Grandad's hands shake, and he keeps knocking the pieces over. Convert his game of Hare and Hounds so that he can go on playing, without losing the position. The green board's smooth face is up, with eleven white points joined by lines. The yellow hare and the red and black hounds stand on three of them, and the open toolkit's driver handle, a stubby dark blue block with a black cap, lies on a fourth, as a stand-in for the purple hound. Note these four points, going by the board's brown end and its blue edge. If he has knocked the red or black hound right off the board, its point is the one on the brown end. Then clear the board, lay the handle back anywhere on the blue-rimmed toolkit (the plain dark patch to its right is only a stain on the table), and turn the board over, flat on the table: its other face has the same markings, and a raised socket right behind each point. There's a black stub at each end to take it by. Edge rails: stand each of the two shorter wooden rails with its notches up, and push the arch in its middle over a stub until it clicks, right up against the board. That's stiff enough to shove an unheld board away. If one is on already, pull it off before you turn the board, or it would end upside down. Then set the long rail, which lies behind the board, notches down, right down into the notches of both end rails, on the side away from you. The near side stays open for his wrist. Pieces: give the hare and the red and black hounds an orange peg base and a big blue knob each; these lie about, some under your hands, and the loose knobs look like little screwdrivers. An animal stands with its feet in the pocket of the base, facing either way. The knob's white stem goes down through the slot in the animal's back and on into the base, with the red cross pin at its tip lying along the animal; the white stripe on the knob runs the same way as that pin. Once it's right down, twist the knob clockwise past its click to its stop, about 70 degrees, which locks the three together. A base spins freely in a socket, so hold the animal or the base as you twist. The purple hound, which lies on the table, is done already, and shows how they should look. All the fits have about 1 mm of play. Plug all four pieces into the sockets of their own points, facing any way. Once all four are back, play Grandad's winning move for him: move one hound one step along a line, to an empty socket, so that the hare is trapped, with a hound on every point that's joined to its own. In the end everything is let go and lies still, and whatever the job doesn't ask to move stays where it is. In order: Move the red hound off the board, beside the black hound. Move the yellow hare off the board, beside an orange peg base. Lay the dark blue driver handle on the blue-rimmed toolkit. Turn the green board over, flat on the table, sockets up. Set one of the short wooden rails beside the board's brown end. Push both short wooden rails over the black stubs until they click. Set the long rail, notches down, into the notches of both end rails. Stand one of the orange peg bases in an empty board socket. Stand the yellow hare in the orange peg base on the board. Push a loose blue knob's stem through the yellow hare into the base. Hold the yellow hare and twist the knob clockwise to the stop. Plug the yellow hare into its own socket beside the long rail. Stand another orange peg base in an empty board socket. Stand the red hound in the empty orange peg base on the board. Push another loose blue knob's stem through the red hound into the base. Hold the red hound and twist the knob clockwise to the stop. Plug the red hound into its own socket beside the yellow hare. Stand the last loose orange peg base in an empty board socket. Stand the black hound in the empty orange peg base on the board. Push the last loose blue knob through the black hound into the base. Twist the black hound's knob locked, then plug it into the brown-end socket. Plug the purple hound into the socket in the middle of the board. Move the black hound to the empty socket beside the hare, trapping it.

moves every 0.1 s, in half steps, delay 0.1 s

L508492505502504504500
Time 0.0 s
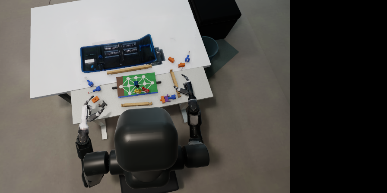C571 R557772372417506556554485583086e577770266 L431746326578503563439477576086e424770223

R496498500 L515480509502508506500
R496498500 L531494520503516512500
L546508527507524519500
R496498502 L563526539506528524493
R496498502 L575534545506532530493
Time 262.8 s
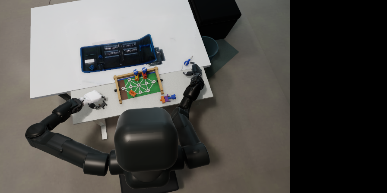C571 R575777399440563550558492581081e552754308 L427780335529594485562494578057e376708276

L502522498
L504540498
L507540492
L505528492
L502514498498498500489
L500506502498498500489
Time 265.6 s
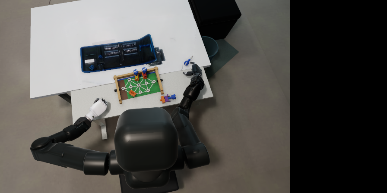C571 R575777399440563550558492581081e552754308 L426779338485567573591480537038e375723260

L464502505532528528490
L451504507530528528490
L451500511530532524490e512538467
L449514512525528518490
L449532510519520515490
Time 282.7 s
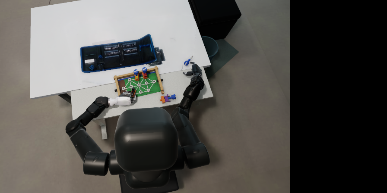C571 R575777399440563550558492581082e552754308 L479777354553533578584489447034e403747287

L502498502
L498492498
L492486495
L491472485
L487464479
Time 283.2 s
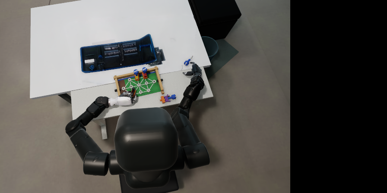C571 R575777399440563550558492581082e552754308 L479775353554533578584489446034e402747287

L489474485e479496479
L490492493e493504485
L494502498
L498504498
hold
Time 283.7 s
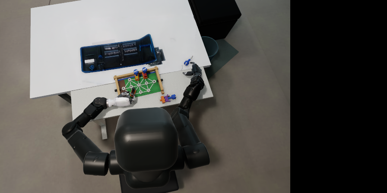C571 R575777399440563550558492581082e553754309 L477771351553533578584489448034e398746284

hold
R502492506498492494500 L495488492
R503484510497482488500 L491474485500498500500
R511492521498470476500 L469462484502492500500
R518506525498462470500 L451456487502488502500
R520516523498460466493 L418452490502482504500
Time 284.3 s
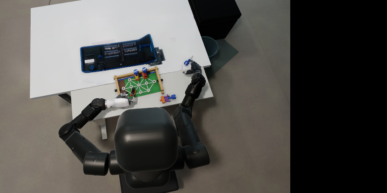C571 R573777402440572535539487591082e559751311 L474765348551532580586490450034e393742279

R523512522501462464493 L398448497504476504500
R521510519504462464490 L379454504506470506500
R519508517506462464492 L375458505506468506500
R517506513507464462490 L371462509506468506500
R515504513509464463493 L369466511506468506500e464462437
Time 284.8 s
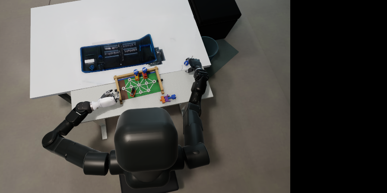C571 R575780406453586521503478597070e570746314 L450754349532530590595494468034e381732268

R511500513513466461490e554480500 L369470513504466506500e472468440
R511500511513468461493e554482496 L371476511504466504500
R520504505513470457493 L379488510504468504500
R520504501513472457495 L389496510504472504500
R508498503515472457500 L425520507500480504500
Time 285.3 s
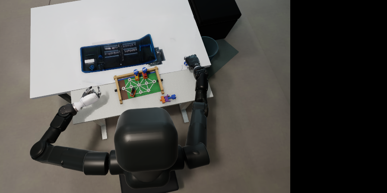C571 R576779410479595522466471589055e580742315 L421747352507526596600499494034e375724256

R504498500515472457500e537490491 L454540503500488502500e513536483
R504496500515472457500e541488489 L482530499e515540487
R516494501515476453500 L496518498
R514492501517480453500 L500504498
R504490500517478455500
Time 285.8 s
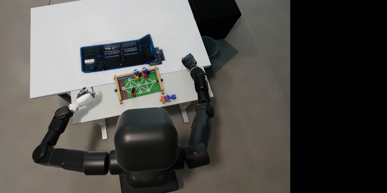C571 R576777412509593534436479574054e586740313 L412752353498525597600501502035e377728253

R504508500513482461500e526484498 Le506516496
R510520503510486465500e522482504 Le508520495
R516514501506492476500
R512500503503498492500 L502504498
R508494505
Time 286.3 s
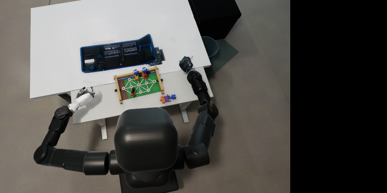C571 R575780411529585544423493563054e590739312 L411751353498525597600501502035e377730253

R506496504
R504496502
R504496502
R504498502
hold
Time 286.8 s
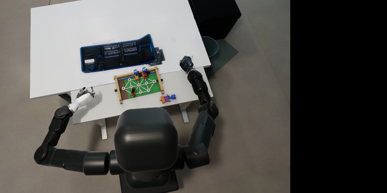C571 R576779412529584545423493563054e589739313 L411752353498525597600501502035e377730252

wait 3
R502516504
R503534510
R503536508
R494526504
R490510503500500502491
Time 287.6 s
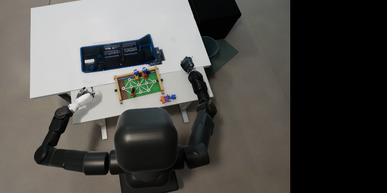C571 R579784413530584545423493564054e587738314 L411752353498525597600501502035e377730252

R492504503500500502491
R490502503500500502460
R492502503500500500460
R492502501500500500474e502492504
R494502500500500500474e504492504
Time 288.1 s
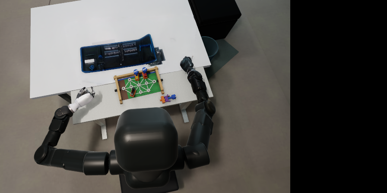C571 R578784414529584545424492564031e586738315 L411752353498525597600501502035e377730252

R498502498498498498474
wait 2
R498504498
R498504498
hold
R496486496498500502490
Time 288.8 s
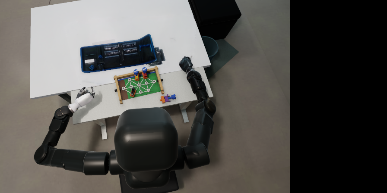C571 R577784414529584546423492563031e586737315 L411752353498525597600501502035e377730252

R497470492496500502490
R477452482490498505490
R460446473483496509490
R429436459477492514490
R409430450471490518490e525458514
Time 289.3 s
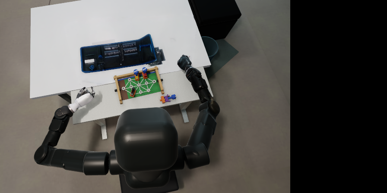C571 R569776409524591535422496563031e590735315 L411752353498525597600501502035e377730252

R396430445469488520490e514450523
R399428449469486516490
R393430448469488520490
R387436446466488522490
R380442442466488524490e469456538
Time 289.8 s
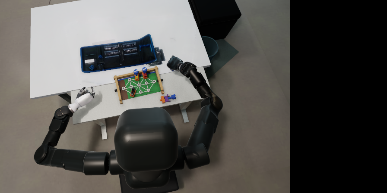C571 R545763393504600503418501557030e590727320 L411752353498525597600501502035e377730252

R380444442466488522490e467450540
R393444446465488518490
R389446446464490522490
R380452442462490523490
R378458437460490523490e440472530
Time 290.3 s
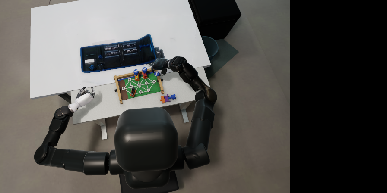C571 R517752376485593468412502548030e581720327 L411752353498525597600501502035e377730252

R376460437460490523490e440470528
R384462440465490520490
R388472442465490520490
R392482440465490520490
R419506454473492514490e448506504
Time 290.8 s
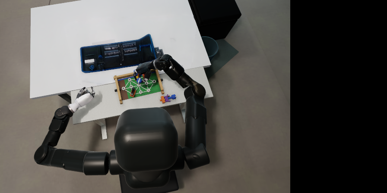C571 R488744360471570435408499540030e566718332 L411752353498525597600501502035e377730252

R442528466481494511490e466508500
R473524488494498504490
R490510495
R496500500
hold
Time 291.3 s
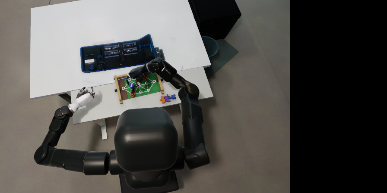C571 R481747355470563429407498537030e559719333 L411752353498525597600501502035e377730252

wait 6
R500500498496500494490
R500500496493498487490
R500508498495498492490
R496514500
R500520498e504492502
R500522498e506492502
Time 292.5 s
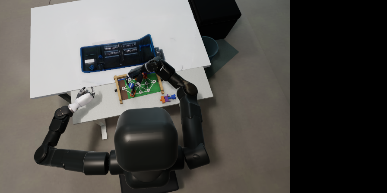C571 R479749354472561426407502537030e557718333 L411752353498525597600501502035e377730252

R506516500
R506500506
R504498502
hold
hold
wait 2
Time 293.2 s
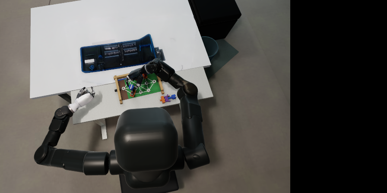C571 R480752355473562426407504537030e557717333 L411752353498525597600501502035e377730252

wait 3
R498500504
R500502506498498498490
R500510504
R496516500
R496514498
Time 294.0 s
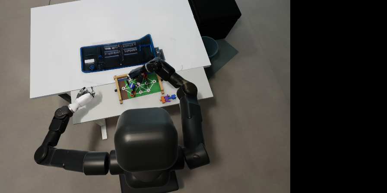C571 R481752356473562426407503537030e557717333 L411752353498525597600501502035e377730252

R498510496
R500506496
R500506498
R500506498
R500506496
R500504498
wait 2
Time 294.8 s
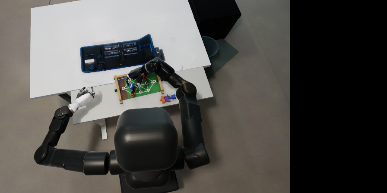C571 R480752356474562426407504536030e556717333 L411752353498525597600501502035e377730252

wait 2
R502492496502500504490
R502484494501502508490
R504488496500502506490
R506494504
R502506502
R500514500
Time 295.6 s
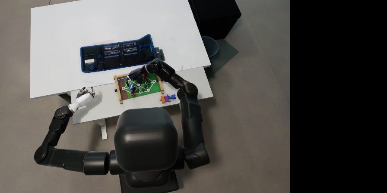C571 R480752355473562426406502535030e558718333 L411752353498525597600501502035e377730252

R498510500
R500504502
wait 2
R498492502500500498490
R498486504500500496490
R498488502
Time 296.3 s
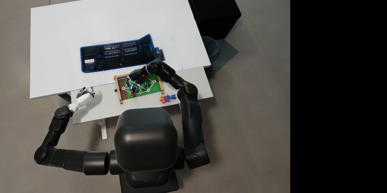C571 R480753355472561426407502536030e558719333 L411752353498525597600501502035e377730252

R498490502
R500502500
R500512500
R500510500
R500504500
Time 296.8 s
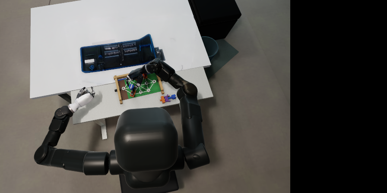C571 R480753355473562426407502536030e557718333 L411752353498525597600501502035e377730252

hold
hold
R500500500500500504490
R502500502502502506490
R502502500
R502504496
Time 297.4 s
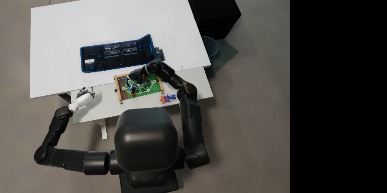C571 R480753355472562426407501536030e557719333 L411752353498525597600501502035e377730252

R502504500
R500506504
R502508506
R501510508
R500510502
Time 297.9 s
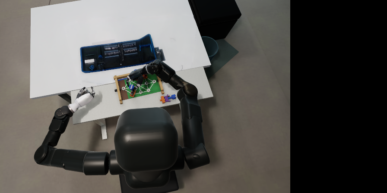C571 R481755356471562427407500537030e558720332 L411752353498525597600501502035e377730252

R496508498
R498506498
hold
hold
hold
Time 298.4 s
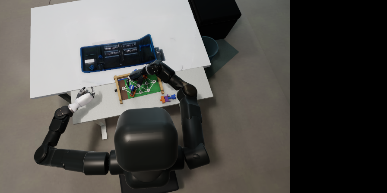C571 R480756356471562427407500537030e557720332 L411752353498525597600501502035e377730252

hold
R498510500
R498520500
R498526498
R498526496
R498528496
R500532496
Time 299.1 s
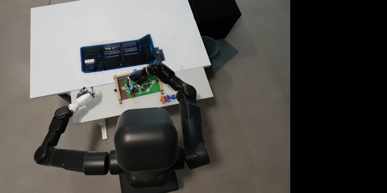C571 R480758356470562427407498537030e557722332 L411752353498525597600501502035e377730252

R502536496
R504538496498500494490
R500518494
R500506498
hold
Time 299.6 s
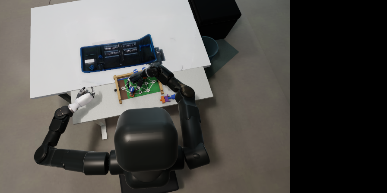C571 R480764355471562427407500537030e556724331 L411752353498525597600501502035e377730252

hold
L502484500
L506468500
L530470496500506500500
L549478493502512500500
L579496489502518498500
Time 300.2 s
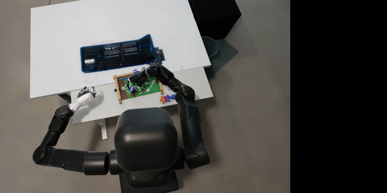C571 R480764355471562427407500537030e555724331 L417747352503525597600500497035e378730253

L599512487502520498500
L619528484504524496500
L625534485504526496500
L627540487504526494505
L625540487504524494505
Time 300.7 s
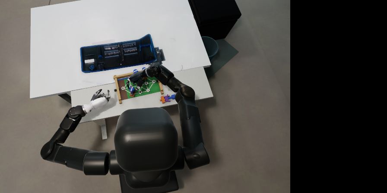C571 R480764355471562427407500537030e555724331 L441753348519522596598501480035e382737258

L625546489502524494500
L627548491502526494500
L616548498504524494500
L606550503504520494500
L575548515502512496500
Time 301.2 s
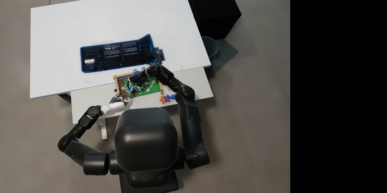C571 R480764355471562427407500537030e555724331 L469765346538518590592499461036e395751267

L551544522500508496500
L525524516
L509508509
hold
hold
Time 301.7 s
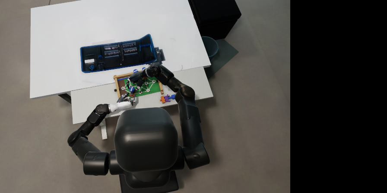C571 R480764355471562427407500537030e555724331 L478772349543517589590497457036e404757273

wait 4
L503516510
L506530523
L508528523
L509516515
L508506507500500500486
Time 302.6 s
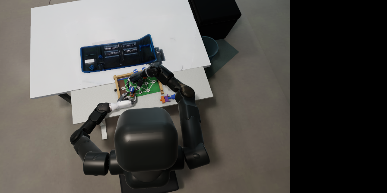C571 R480764355471562427407500537030e555724331 L478776352543517589590498457036e407758275

L506502502500500500486
L506500500500500500469
L504500500498498500474
L504500498498500500489
L502502498500500500489
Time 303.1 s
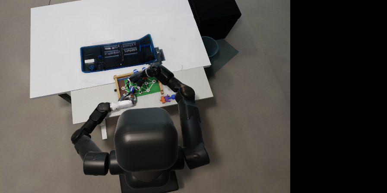C571 R480764355471562427407500537030e555724331 L479777353543517589590498456015e408758276

L502502498500500500489e506508494
hold
hold
hold
hold
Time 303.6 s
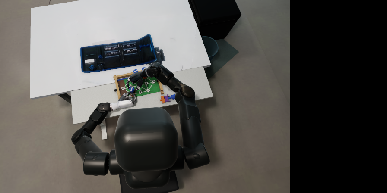C571 R480764355471562427407500537030e556724331 L479777353543517589590498457015e408759275

R500498502500508500490 L504498502500480500490
R502498502500516500490 L504498502500462500490
R504500498498518502490 L506500496498456496490
R504500496498518502490 L507500492498456496490
R504500498498518502490 L507502492498456498490e524524468
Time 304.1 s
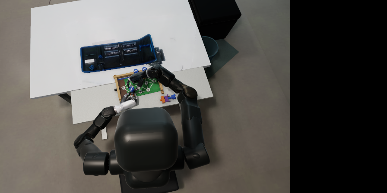C571 R480764356464562430411501546030e560726330 L479777354519517597598499481015e412764268

R504500498500518502490 L506500494498456496490e525518480
R502500498498520500490 L506500496500458498490
R502500496498520500490 L508498497500458498490
R504500496498518502490 L506498498500456496490e524504530
R502500496498518502490 L510498499500458498490e523496550
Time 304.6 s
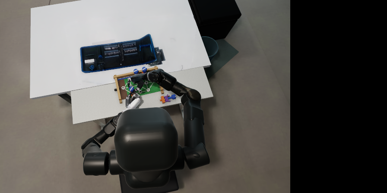C571 R480764355453562437420501560030e565729328 L479777354478518596597497523015e421769264

R502500496498518500490 L514498501500460502490
R504500496500518500490 L514498505502460502490
R504500498500510502490 L514498503502478500490e534498536
R504500498 L512498503
L506498502
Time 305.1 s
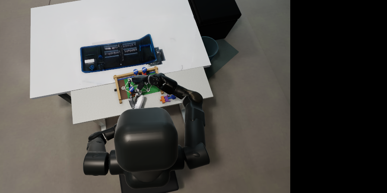C571 R480764355446562444428500569030e568732326 L480777354449517584585498552015e428769274

hold
hold
L502500502500502500531
L502500502500502500531
L502500500500500498519
L496500500500498498505
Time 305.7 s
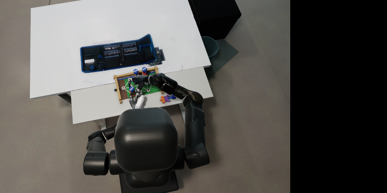C571 R480764355445562444428500569030e568732325 L481776355451517585586498551033e428769275

L496502500
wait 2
L498494494
L501488488
L509476481e490488523
L516466475e492484534
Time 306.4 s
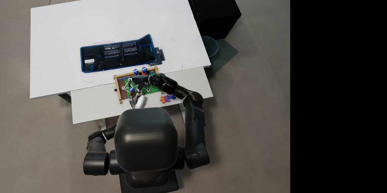C571 R480764355445562443428500569030e568732325 L481775352449519584585496552034e428768275

L517468487
L508482499
hold
hold
hold
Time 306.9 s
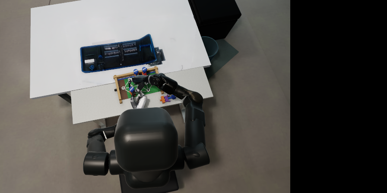C571 R480764355445562443428500569030e568732325 L484771351451518585586496551034e425766278

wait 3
L501496488498508496500
L504490476497514492500
L482498471495526482500e424468499
L462512467492538473500e391452486
L423514477494538477500
L399512483494536477500
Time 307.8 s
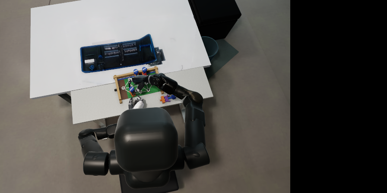C571 R480764355445562443428500569030e568732325 L480772344479530593594481527034e410759274

L374500489493528481500
L356492496495518488500e405442399
R500490500 L351474508500502494500e431456401
R500480500 L351470510502488498500
R500474500 L369462511504480506500
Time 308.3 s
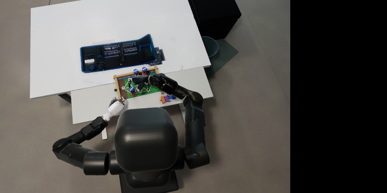C571 R480763355445562443428500570030e568732325 L453768343498534594594469513034e388746260

R500472498 L376450517505472510500
R498470500 L382440522509466515500e479476456
R500470502 L390436524511464519500e491490459
R498462506 L402446523511462517500
R497454508 L418450522511466517500
